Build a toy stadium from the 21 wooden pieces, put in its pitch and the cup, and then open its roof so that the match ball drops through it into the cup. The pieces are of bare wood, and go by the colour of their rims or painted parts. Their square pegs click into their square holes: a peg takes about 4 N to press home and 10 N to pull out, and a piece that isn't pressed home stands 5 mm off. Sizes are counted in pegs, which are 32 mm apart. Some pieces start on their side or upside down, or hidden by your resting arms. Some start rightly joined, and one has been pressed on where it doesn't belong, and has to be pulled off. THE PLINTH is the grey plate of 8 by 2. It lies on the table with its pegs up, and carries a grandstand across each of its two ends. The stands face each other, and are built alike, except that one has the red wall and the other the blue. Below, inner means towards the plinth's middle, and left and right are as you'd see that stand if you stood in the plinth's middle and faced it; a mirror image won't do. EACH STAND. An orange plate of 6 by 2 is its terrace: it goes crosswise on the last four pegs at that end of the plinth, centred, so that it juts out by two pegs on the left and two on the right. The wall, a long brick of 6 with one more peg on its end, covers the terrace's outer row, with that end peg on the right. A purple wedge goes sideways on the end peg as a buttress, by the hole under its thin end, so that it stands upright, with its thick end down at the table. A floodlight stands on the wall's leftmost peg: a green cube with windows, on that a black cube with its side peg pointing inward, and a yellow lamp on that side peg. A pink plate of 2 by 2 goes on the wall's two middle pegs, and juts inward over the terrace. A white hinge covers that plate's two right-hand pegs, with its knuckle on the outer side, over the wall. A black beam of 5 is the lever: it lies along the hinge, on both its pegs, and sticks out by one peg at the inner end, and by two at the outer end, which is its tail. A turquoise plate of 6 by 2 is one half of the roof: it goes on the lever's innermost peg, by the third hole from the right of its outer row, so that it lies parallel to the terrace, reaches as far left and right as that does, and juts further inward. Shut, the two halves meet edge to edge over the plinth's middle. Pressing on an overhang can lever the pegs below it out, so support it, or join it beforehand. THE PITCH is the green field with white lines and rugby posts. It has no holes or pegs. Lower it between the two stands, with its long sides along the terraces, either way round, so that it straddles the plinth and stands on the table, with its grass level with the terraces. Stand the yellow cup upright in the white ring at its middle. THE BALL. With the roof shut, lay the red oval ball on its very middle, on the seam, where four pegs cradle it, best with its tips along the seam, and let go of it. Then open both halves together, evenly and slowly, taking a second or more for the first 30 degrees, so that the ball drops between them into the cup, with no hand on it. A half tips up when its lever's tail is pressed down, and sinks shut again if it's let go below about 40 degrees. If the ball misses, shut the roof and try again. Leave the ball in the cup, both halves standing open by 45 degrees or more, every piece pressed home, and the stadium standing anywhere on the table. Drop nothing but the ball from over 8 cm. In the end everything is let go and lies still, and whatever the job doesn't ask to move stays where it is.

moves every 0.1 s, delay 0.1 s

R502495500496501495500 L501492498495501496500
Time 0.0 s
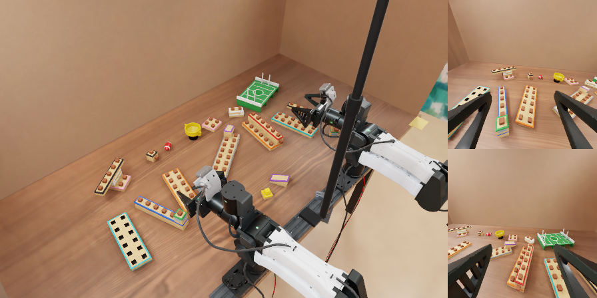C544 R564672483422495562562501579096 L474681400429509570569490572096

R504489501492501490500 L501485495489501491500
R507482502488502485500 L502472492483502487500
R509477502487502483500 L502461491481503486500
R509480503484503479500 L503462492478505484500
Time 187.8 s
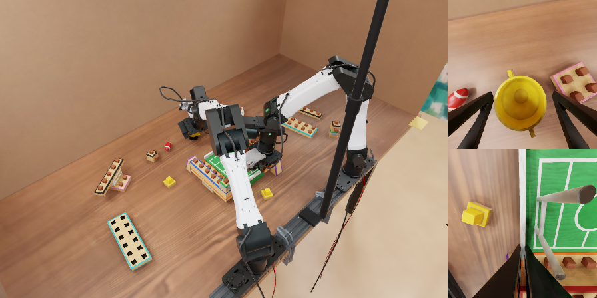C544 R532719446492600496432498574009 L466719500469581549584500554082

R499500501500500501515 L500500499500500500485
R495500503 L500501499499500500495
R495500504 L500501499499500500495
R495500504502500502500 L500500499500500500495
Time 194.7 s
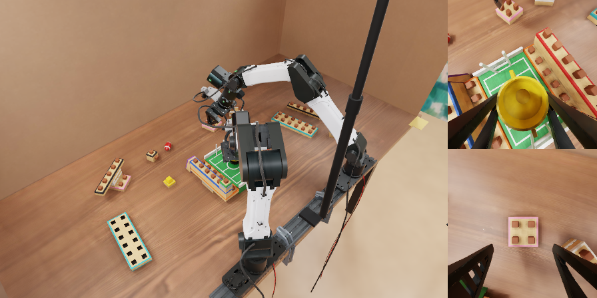C544 R490715514464590524553498585091 L508709455488580559598500520064

L498507497
L500503498
hold
hold
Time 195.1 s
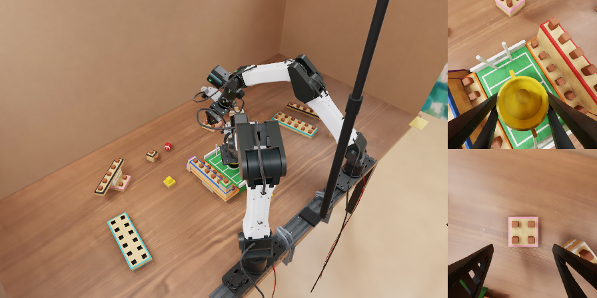C544 R490715514464590524553498585091 L507711454488581557598500521064

hold
R497508502 L500501500500500500520
R493515504 L500501500500500500520
R491522505 L500501500500500500511
R490523506
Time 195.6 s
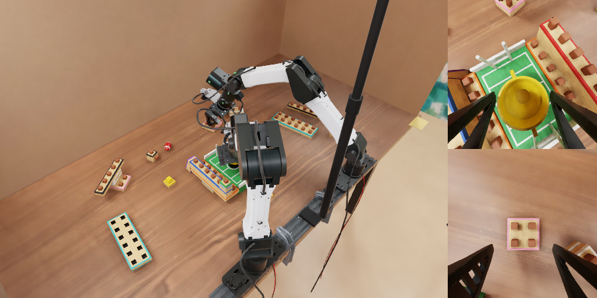C544 R489718515464590524553498585091 L507711454488581557598499521083

R491517506 L503483491501500501500
R491511507 L506466482502500501500
R492505506 L491445486504494501500
R493501504 L474429500508487501500
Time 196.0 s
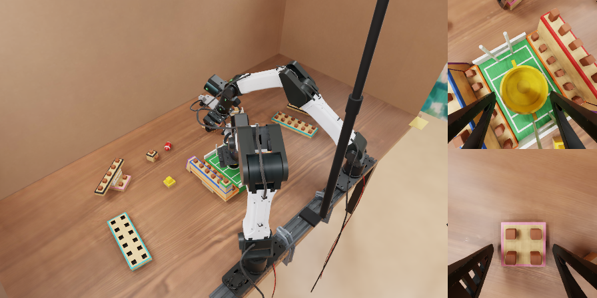C544 R487726516465591523553498585091 L508708449489584554598500521083

R495499503 L448446513505478500500
R496497503 L429463519502471499500
R496497502 L419480515499468498500
R496497502 L418491510498468497500
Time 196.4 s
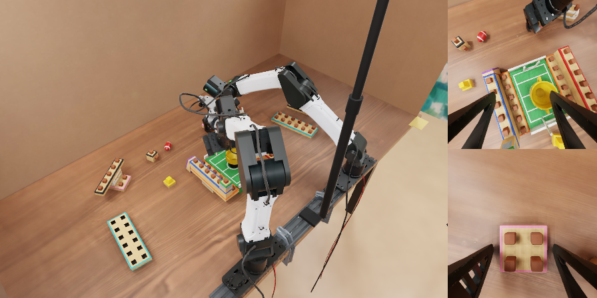C544 R486727516465591524553498585091 L492695451479583551591498540083

R497497502 L418491505499468498508
R498497501 L418490502500469499508
R499498500 L418494497500469500500
R499498501 L418498492500470500500
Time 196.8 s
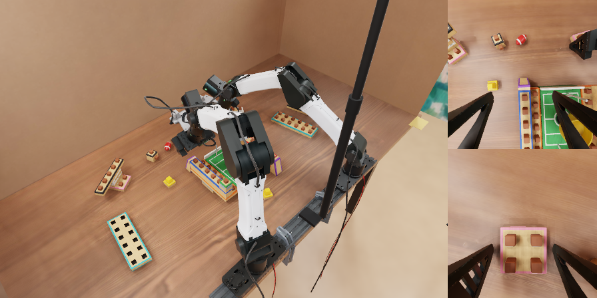C544 R486726517464590524553498585091 L465696452468587538573497568090

L420503485499471500500
L421506481499471500500
L424509477499473500500
L426512474500473500500
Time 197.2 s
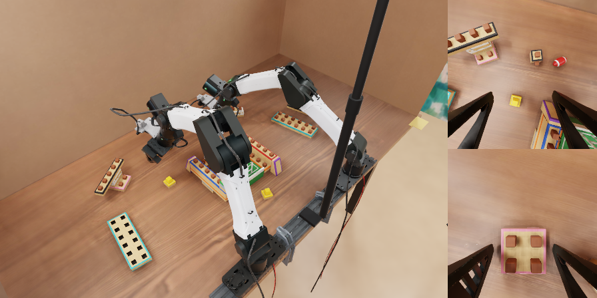C544 R485726517464590524553498585091 L439700446461589524550498587090

L434515473500476501500
L441516475499479501500
L459523482499485500500
L473529489498490499500
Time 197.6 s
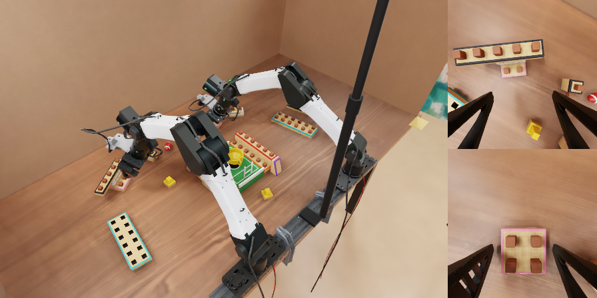C544 R485726517464590524553498585091 L418709437459590513528499596090

L486519496499494500500
L491506501500497502500
L492493504501497504500
L493491503501497504500
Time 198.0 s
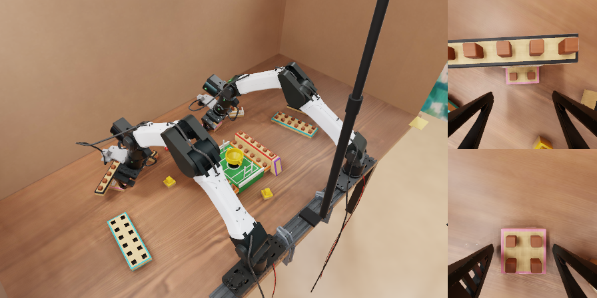C544 R485726517464590524553498585091 L415717434461592510524500597090

L494491502501497503500
L494491502501497503500
L494491502501498503500
L495492502
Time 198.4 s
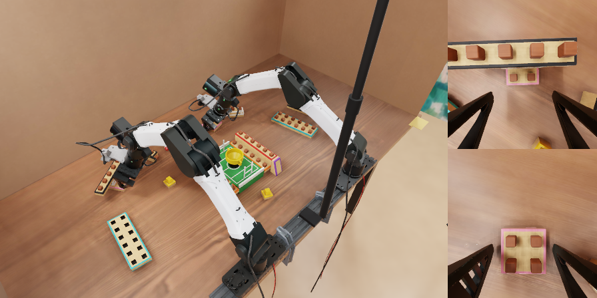C544 R485726517464590524553498585091 L415717434460591509523500597090

L497495502
L498496502
L499497501
L500499501
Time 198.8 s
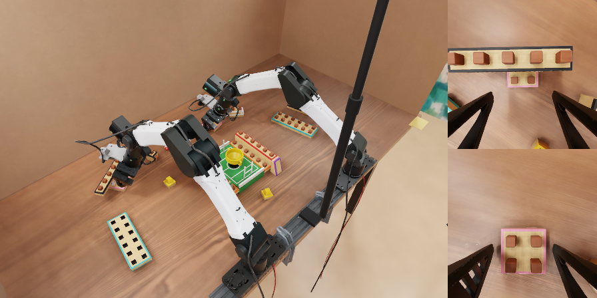C544 R485726517464590524553498585091 L413715434458590509521500598090

hold
hold
R500501499501500500460 L498508501
R500501499501500500460 L494515502
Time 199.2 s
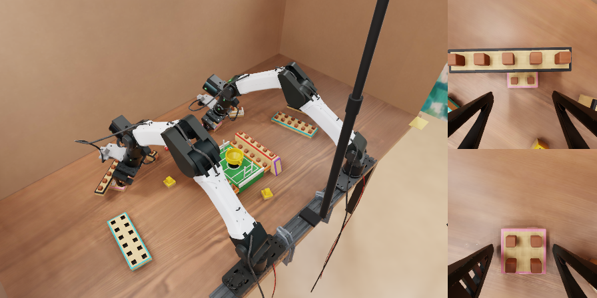C544 R485726517464590524553498585091 L413715434458590509521500598090

R501501500500500500480 L492524502
R501501500500500500489 L491532500
R499477499501500501489 L493532498498500497500
R498453498501500503489 L492526497
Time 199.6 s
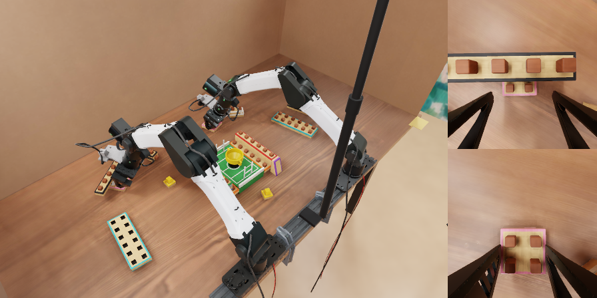C544 R485726517464590524553498585063 L411720436457590510521499598090

R504440483500502502490 L493518498
R508428470501504504490 L494513499
R513419455502506506490 L497511498
R519423444502508505490 L498510498
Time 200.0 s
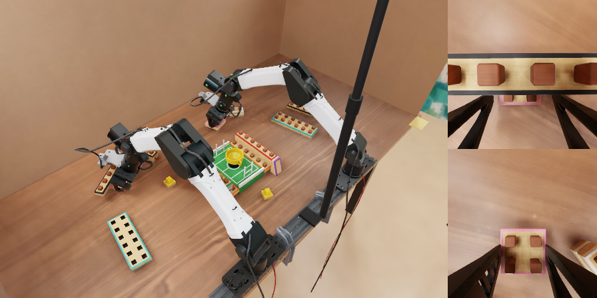C544 R490717511468592522553498585063 L409724436457590510520499598090

R530438442501511503490 L499509497
R538452444501513502490 L499509497
R547464448501515502490 L499509497
R551469450502515503490 L499509497
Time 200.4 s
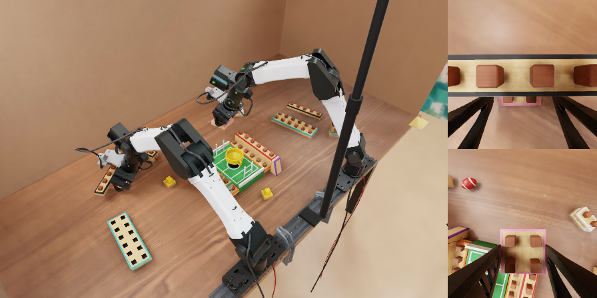C544 R499701491469592524558498582063 L409724436457590510520499598090

R555477454502516504490 L499508497
R557484458503516505490 L500505499
R552498468503515506490
R547509475503513506490 L501500502
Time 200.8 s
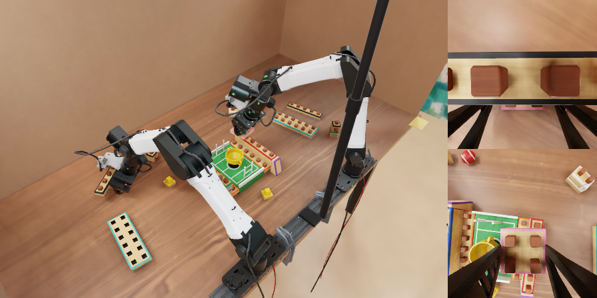C544 R517697473473592528566496575063 L408726435458590509520500598090

R527519489502511504490
R510524499502509503490
R500514504502507503490
R503509502501505500490
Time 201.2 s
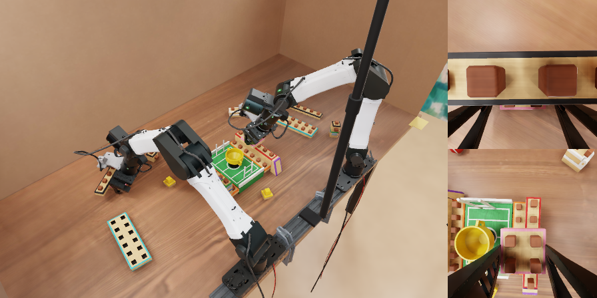C544 R525704469471590532571498570063 L408726436459591509521499598090

R504503501501503500490
R503501501
R503501501
R503500501
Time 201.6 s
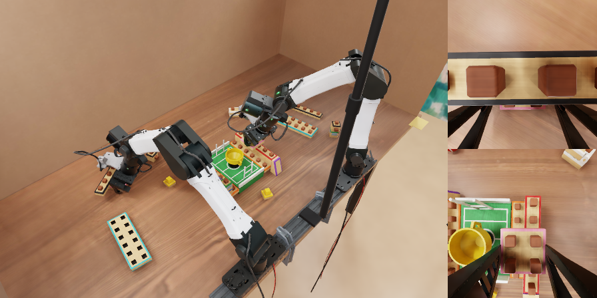C544 R525705469472590532572498569063 L408726436459591509521499598090

R502499500
R500498500
R500498499
R499497500
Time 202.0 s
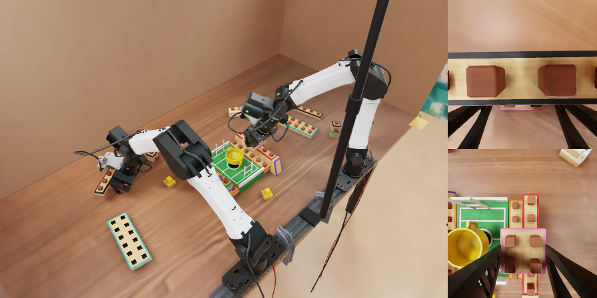C544 R526706469473590533574497568063 L408726436459591509521499598090

R500497500
R500497500
R499497500
R499497500
R499497500
R499497500
hold
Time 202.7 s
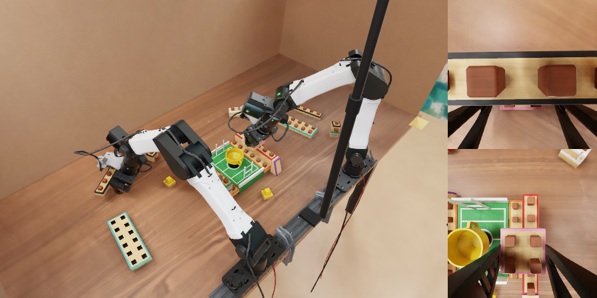C544 R526706469472590534574497567063 L408726436459591509521499598090

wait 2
R499500499
R498501499499500501490
R498502499
R499504499
R501507499499500498490
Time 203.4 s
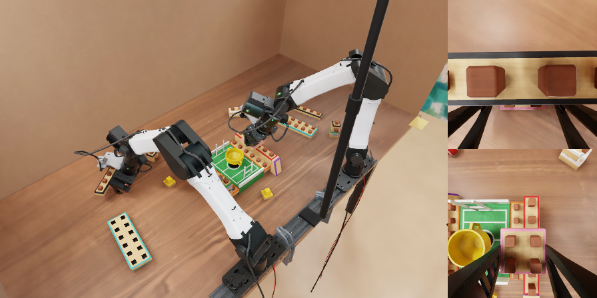C544 R525705470471590534574498567063 L408726436459591509521499598090

R503510499498500497490
R503510499498500497490
R503510499499500496490
R503510499499500496490
R503510499499500497490
R503510499499500497490
R503510499499500496490
R503510499499500496490
R502507499
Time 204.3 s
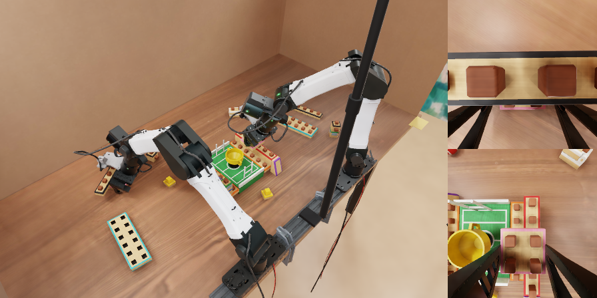C544 R525706470472590534574498567063 L408726436459591509521499598090

R501503499
R501502499
R501502499
hold
R501504500
R501506500
R510517495498500496490
R519527491495500491490
R528534487493500488490
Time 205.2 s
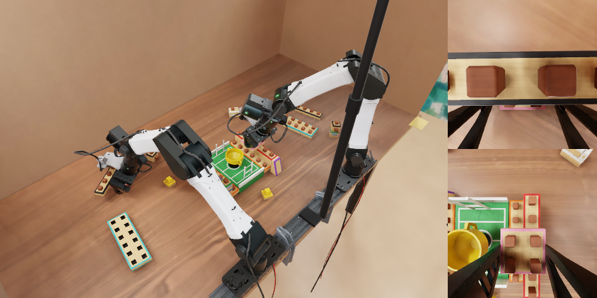C544 R525707469473590534574497567063 L408726436459591509521499598090

R536541484492499485490
R542546482490499484490
R549552480488500482490
R544545482485499480490
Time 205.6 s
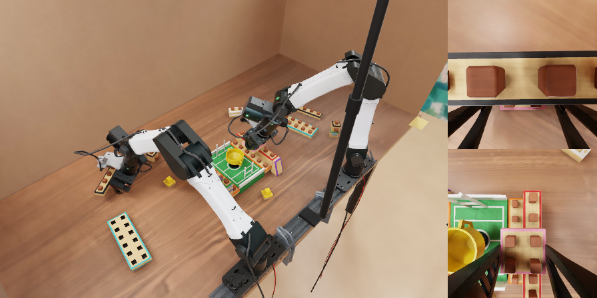C544 R526709469474590534574496567063 L408726436459591509521499598090

R542541483482499477490
R540541480485498477490
R540541479490497479490
R528529486495497488490
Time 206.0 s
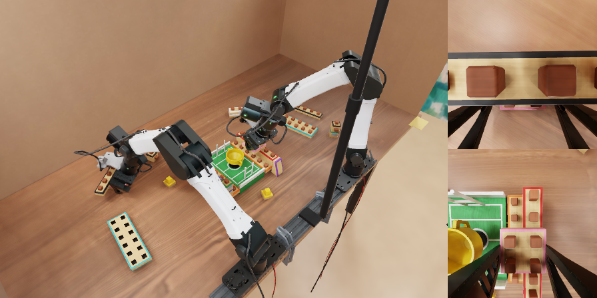C544 R527710469477592531575496567063 L408726436459591509521499598090

R516517495498499495490
R505505501501499500490
R493493507505499506490
R496496505504499504490
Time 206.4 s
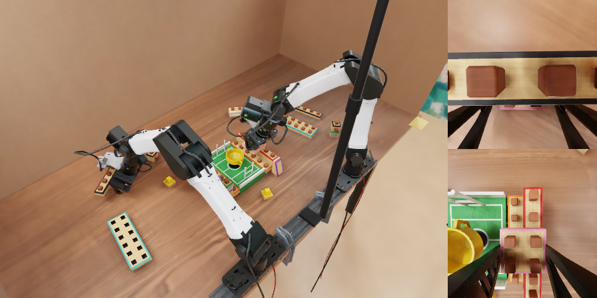C544 R527710469476592531575497567063 L408726436459591509521499598090

R497496504503499503490
R497497504503499502490
R497497504503499503490
R497496504503499503490
R498497504503499502490
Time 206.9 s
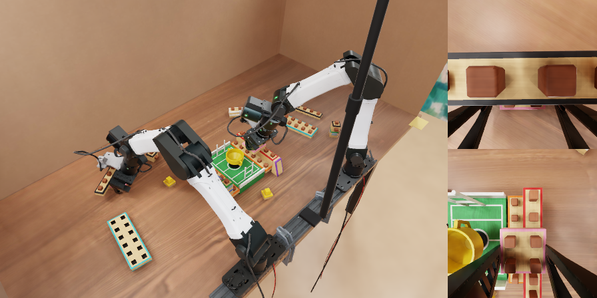C544 R527710469476592531575497567063 L408726436459591509521499598090

R498497504503499502490
R498497504503499502490
R498497504503499502490
R498497504
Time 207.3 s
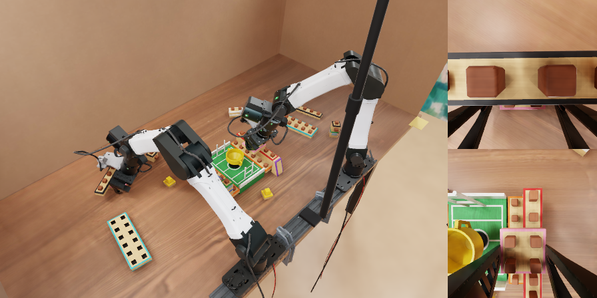C544 R526710469475591532574497567063 L408726436459591509521499598090

R498497504
R498497504
R498497504
R499497504
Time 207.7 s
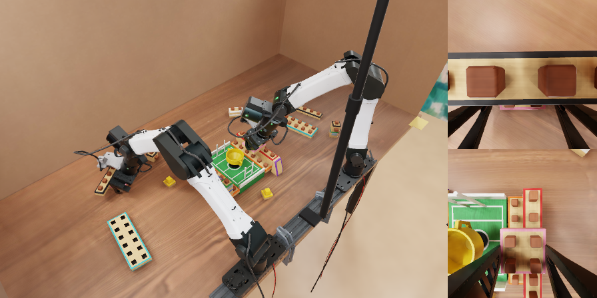C544 R526710469474591532574497567063 L408726436459591509521499598090

R499497503
R500497503
R500497502
R500497502
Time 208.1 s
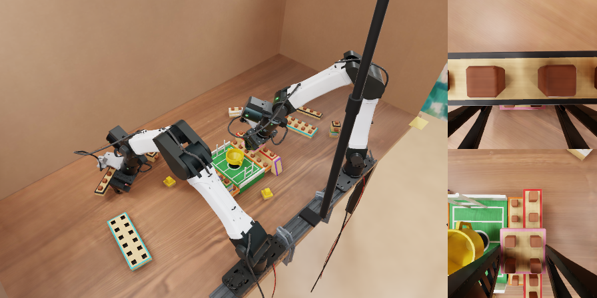C544 R526710469474591533574497567063 L408726436459591509521499598090

R500497501
R500497501
R500497501
R500497501
R500498501
R500498501
R500498501
R500498501
R500497501500500500522 L500500500500500500460
R500498501500500500522 L500500500500500500460
R500499499499500500514 L500500500500500500481
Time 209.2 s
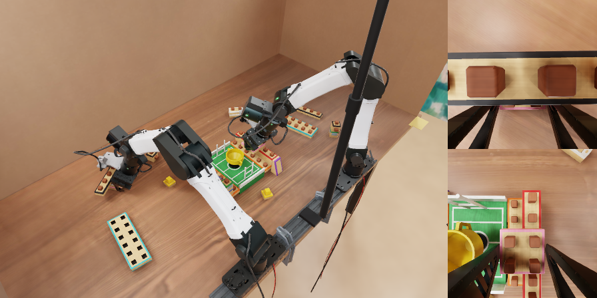C544 R526709470473590535574496568076 L408726436459591509521499598066

R499502496 L500500500500500500488
R499503495497500500500 L500500500500500500488
R499503495497500500500 L500500500500500500488
R499503496497500500500
R499502497497501500500
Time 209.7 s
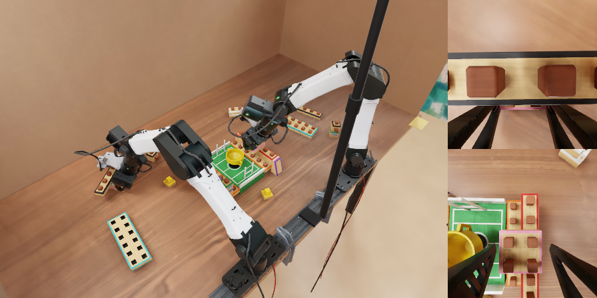C544 R526709470473589536573495568083 L408726436459591509521499598063

R500491493498500501500 L500476501501500501490
R501480490499500503500 L499453502502500503490
R503471489500500503500 L518445508502504502490
R504464487500500503500 L533439516502507503490
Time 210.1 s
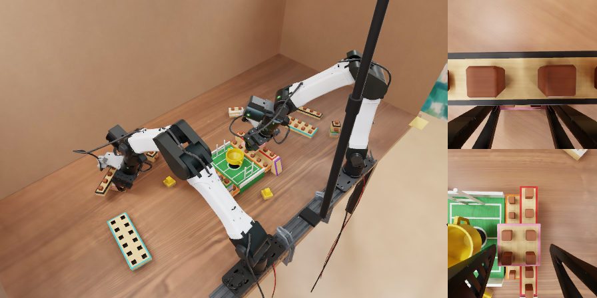C544 R528707468475591533573495568083 L410725434462592507521501598063

R501474492500501503500 L550435522503510504490
R497485497500501504500 L562442523503512503490
R497493499 L568454516501513502490
R497495499 L568462509500512501490
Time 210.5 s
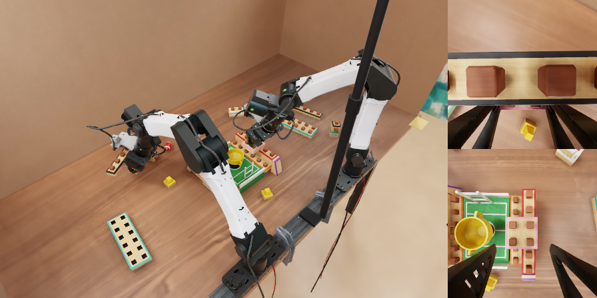C544 R530701466474591533573496568083 L425708442461591514533500594063

R497495499 L570467502500512501490
R497495499 L570469498500512501490
R497495499 L571472492501512501490
R498495499 L571476489501512502490
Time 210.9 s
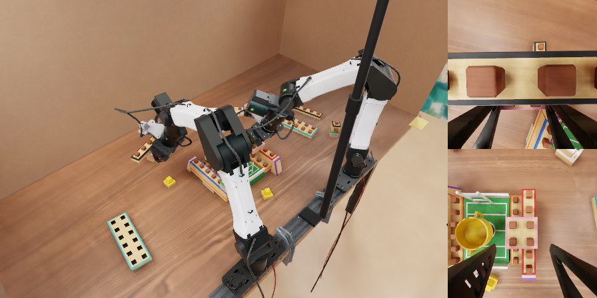C544 R530701466474591533574497568083 L449700446464591520548500588063

R498497500 L571482483501512501490
L571487480501513501490
L568495473501513501490
L566502470501513501490
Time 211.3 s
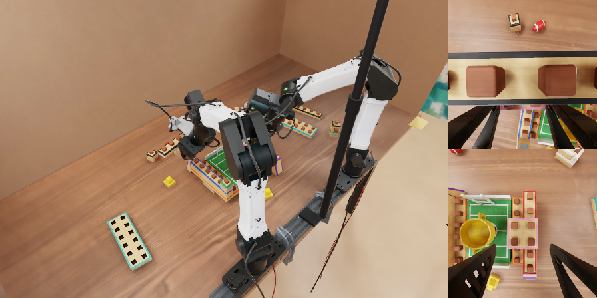C544 R529700466473590533574498568083 L473696442468591526563500577063

L555511470501511501490
L545519471501509501490
L523526482501504501490
L507530493
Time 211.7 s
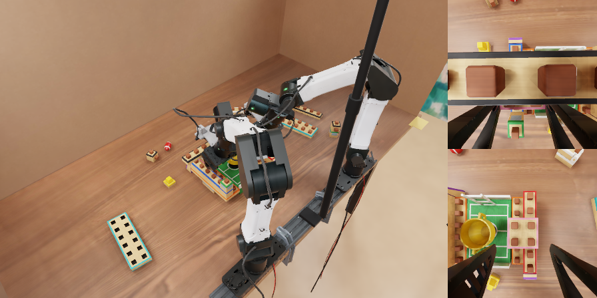C544 R529700466473590533574498568083 L492700435472591532575500566063

L499520497
L500514493497498500490
L500509491497498500490
L500506492498498500490
